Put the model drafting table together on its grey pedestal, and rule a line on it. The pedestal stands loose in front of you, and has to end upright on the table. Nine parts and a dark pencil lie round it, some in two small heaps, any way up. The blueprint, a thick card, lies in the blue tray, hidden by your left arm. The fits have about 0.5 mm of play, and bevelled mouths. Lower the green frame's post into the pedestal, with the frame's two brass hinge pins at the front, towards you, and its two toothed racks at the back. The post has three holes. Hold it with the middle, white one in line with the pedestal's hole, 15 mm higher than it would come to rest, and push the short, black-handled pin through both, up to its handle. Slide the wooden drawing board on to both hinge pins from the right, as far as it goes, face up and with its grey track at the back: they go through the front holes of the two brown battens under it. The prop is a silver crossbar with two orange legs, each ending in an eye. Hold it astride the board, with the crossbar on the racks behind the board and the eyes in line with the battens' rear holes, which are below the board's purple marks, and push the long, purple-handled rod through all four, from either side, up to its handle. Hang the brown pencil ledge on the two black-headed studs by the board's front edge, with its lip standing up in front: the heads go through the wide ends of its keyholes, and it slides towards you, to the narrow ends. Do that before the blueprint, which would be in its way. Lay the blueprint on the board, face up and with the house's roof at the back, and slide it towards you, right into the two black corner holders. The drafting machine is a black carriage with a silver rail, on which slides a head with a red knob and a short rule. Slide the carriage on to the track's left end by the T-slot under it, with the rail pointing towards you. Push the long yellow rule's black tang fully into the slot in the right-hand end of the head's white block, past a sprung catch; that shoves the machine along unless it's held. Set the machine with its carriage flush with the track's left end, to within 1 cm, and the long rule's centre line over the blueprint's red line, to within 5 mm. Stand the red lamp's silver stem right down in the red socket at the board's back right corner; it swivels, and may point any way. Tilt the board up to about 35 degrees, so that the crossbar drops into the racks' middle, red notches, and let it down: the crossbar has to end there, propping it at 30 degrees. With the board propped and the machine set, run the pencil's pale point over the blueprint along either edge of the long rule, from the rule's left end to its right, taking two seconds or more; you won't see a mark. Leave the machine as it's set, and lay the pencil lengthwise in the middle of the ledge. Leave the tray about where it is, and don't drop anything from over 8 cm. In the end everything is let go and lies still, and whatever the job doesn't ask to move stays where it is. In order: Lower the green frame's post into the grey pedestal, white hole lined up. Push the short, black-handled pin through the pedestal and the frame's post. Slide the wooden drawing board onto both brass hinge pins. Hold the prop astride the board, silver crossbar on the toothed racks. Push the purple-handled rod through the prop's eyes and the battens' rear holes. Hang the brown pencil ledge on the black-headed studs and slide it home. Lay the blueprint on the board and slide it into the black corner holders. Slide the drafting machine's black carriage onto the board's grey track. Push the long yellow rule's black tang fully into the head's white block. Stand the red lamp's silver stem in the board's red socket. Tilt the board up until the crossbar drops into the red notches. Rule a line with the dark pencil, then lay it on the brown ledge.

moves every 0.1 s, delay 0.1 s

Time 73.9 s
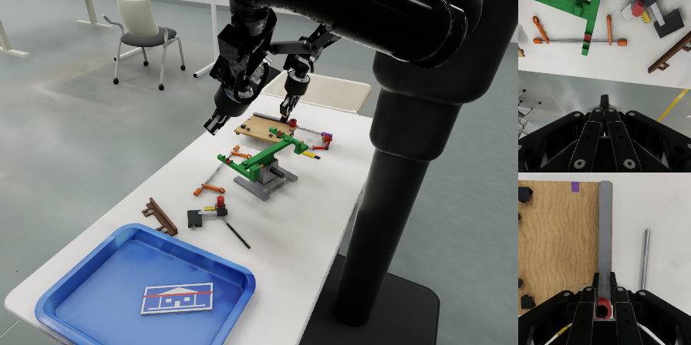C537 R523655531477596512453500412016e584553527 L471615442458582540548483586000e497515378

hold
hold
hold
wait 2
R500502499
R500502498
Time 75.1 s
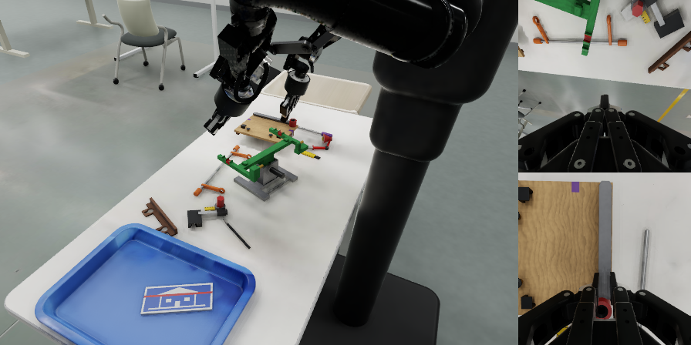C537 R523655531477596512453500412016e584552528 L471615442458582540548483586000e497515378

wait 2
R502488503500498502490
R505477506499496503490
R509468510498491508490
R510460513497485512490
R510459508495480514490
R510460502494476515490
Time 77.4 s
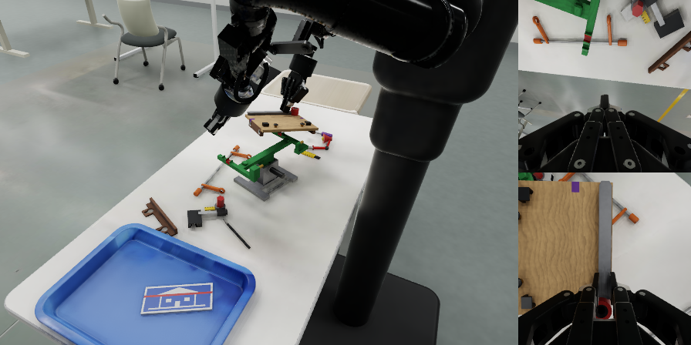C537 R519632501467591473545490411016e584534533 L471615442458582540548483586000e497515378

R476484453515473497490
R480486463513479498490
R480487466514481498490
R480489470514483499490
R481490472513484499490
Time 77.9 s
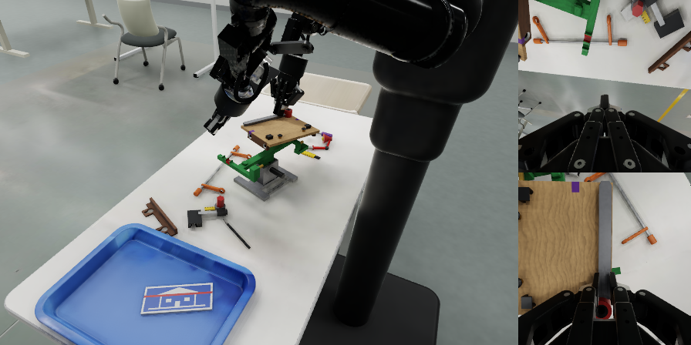C537 R514629490475594478561498421016e575532526 L471615442458582540548483586000e497515378

R482491476512486500490
R485497481509490500490
R488501486507493500490
R490505491505495500490
R492506494504497500490
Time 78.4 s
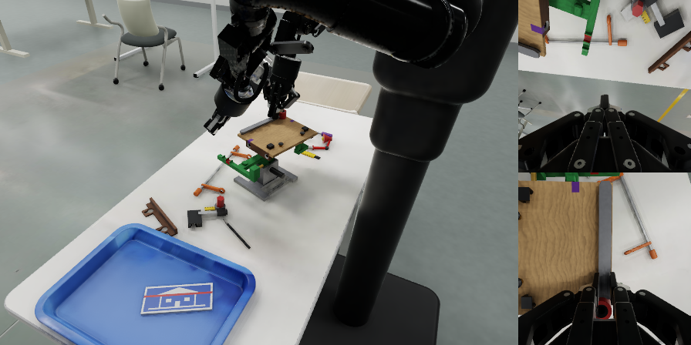C537 R510628484478596484570504428016e568531518 L471615442458582540548483586000e497515378

R493507496503498501490
R494507497
R495508498
R496509498
R496508498
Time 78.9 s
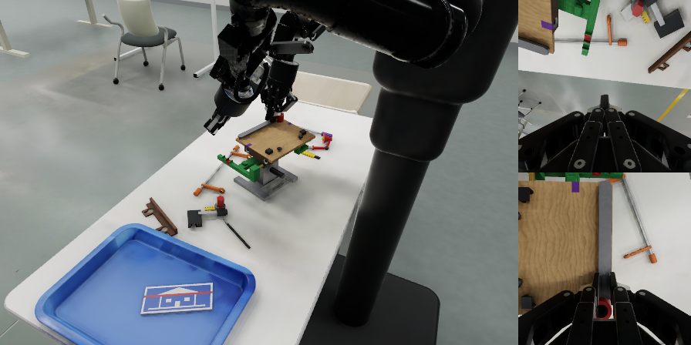C537 R508630483477596485571506429016e566532516 L471615442458582540548483586000e497515378

R497506499
R497504500
R498502501
R498501501
R499501501
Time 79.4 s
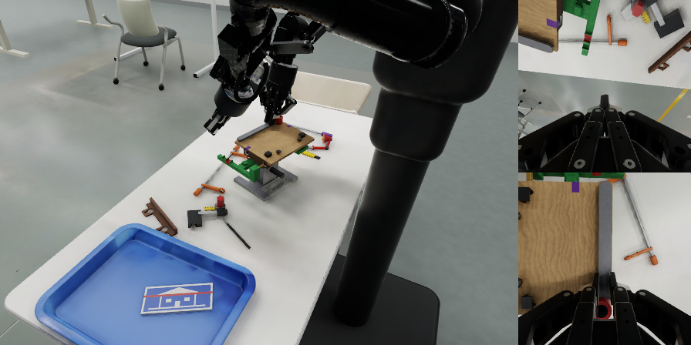C537 R508631482477596485571506429016e566533515 L471615442458582540548483586000e497515378

hold
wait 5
R499499499500499500490
R498498498499498500490
R497498497
R496498496
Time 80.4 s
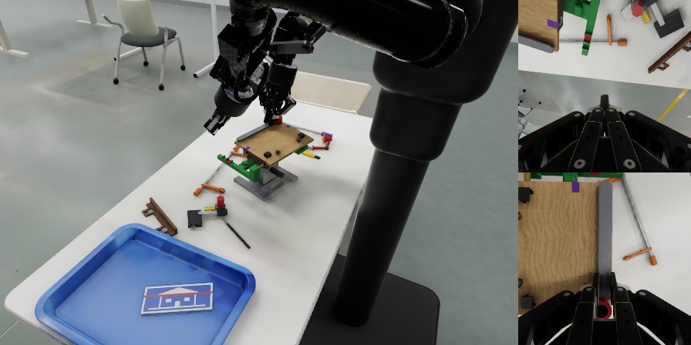C537 R507632482477596485571506430016e565533515 L471615442458582540548483586000e497515378

R495498496
R495498495
R494498495
R494498495
R494498495
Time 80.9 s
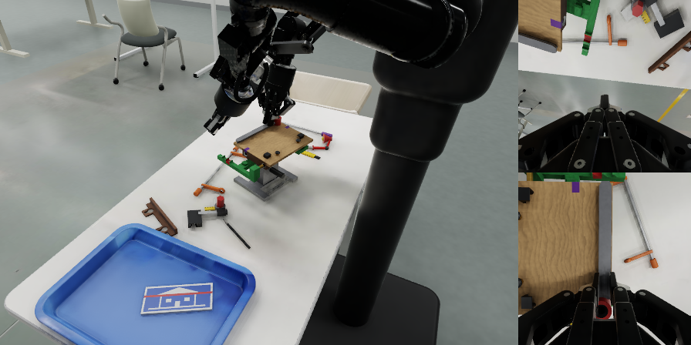C537 R506632481477596485572506430016e565534513 L471615442458582540548483586000e497515378

R494498495
R494498495
R495498494e499506497
R494498493e499506497
R494498492
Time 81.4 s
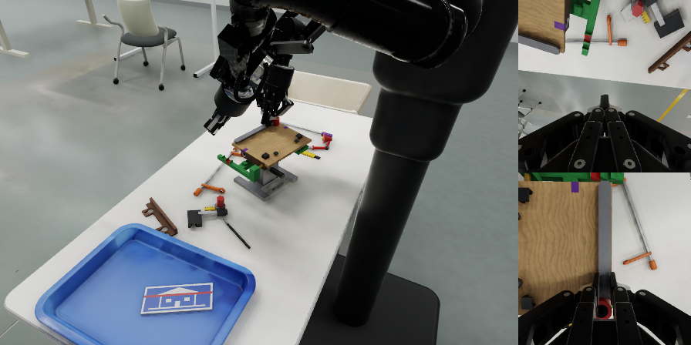C537 R505631480477596485572506431016e564534512 L471615442458582540548483586000e497515378

R496499493
R495499492
R494498492
R494498491
R494498490
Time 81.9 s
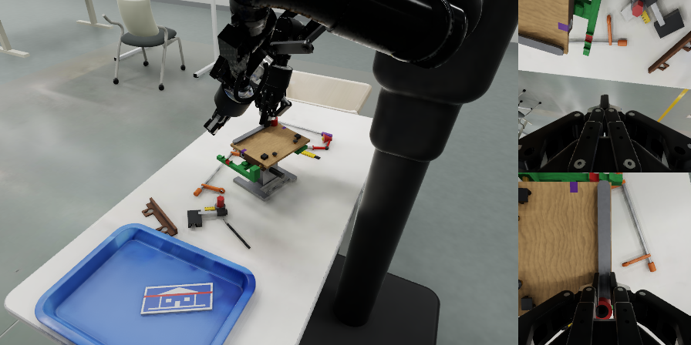C537 R504632480477596486572507430016e564535511 L471615442458582540548483586000e497515378

R495498491
R496499493
R498499494
R499499495
R499499496
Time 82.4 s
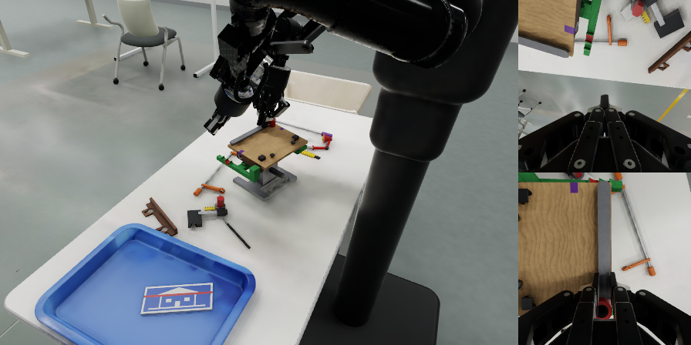C537 R502631478477596485572507431016e563536510 L471615442458582540548483586000e497515378

R500499496
R500499497
R500499497
R500499498
R501500498
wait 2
R500500498
R499500497
R498500496
R497500496
R497500496
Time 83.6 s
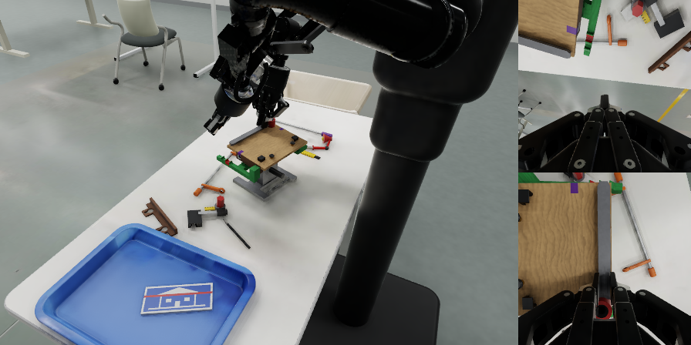C537 R502631477477596485572506430016e563536509 L471615442458582540548483586000e497515378

R498500497
R498500498
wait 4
R499501500500500499490 L498507500502493497500
R499502500499500498490 L496514500505485494500
R499503500498500498490 L494520501507478492500
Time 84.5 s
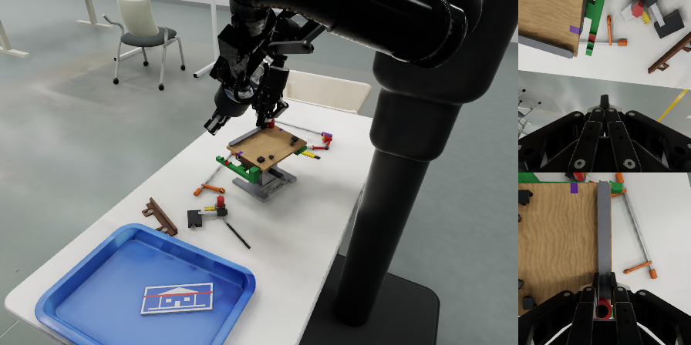C537 R502631476478596484572505430016e562537508 L471616442458582539543480588000e497517378

R499505501497500497490 L493525501508474490500
R499504502498500498527 L493527501508471489514
R499504502499500498527 L492529500508469489506
R502494505500500499521 L492530500508468488505
R503484511501500500505 L492531500509467488500
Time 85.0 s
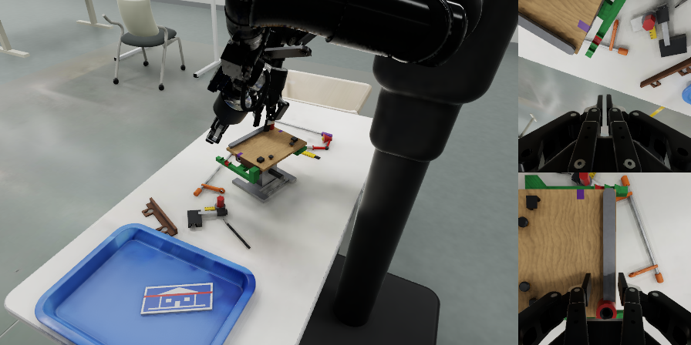C537 R502632474480596480572501431041e562536508 L469623442456583534519471594005e495524379

R505474513 L493532500509467488505
R505466515 L493532500509467488500
R513471522500505499500 L493532500509466488506
R521478529498510498500 L493532500509466487500
R530487536496516497500 L493531500509468488507
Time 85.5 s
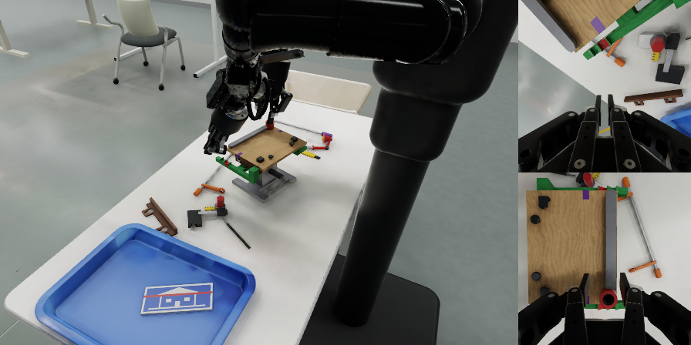C537 R505625477481596479571499430041e565532513 L467631443456585528485463592013e494533380

R537494542495520496500 L494530500508469488505
R537498540495520496500 L495526500507474490500e501526507
R542505542495522494500 L495525500507474490505e502524507
R544508544494524494500 L495524501507475491505
R540509541495522494500 L495521501506477492500
